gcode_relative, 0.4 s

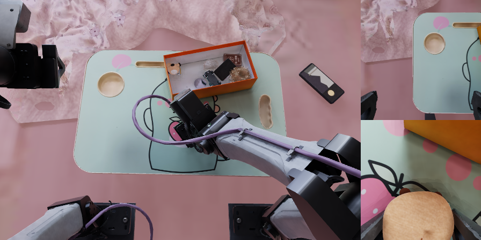R 259 -33 20, 39 12 -91, 57 -81 14, 58. L 277 271 303, 46 -1 -89, -1 -100 1, 90. Camera 48 4 714, 30 0 -95, 1 -100 0

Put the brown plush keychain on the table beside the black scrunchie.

T1 G91 G1 X-0.4 Y-0.8 Z-0.6 A-0.2 B0.0 C-0.1 S75.8
